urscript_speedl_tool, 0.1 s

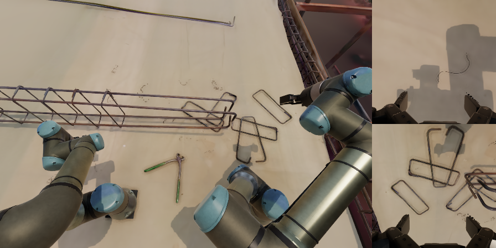R 447 620 463, 0 89 45, -100 -1 2, 88. L -553 959 349, 0 100 -1, 21 -1 -98, 88. Camera 1030, 0 86 50, 100 -1 0

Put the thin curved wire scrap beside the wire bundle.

speedl(in_tool([0.000, 0.000, 0.000, 0.00, 0.00, 0.00]), a=5) # right
rq_move(0) # right
speedl(in_tool([0.011, 0.021, 0.046, 0.02, 0.02, -0.46]), a=5) # left
rq_move(0) # left
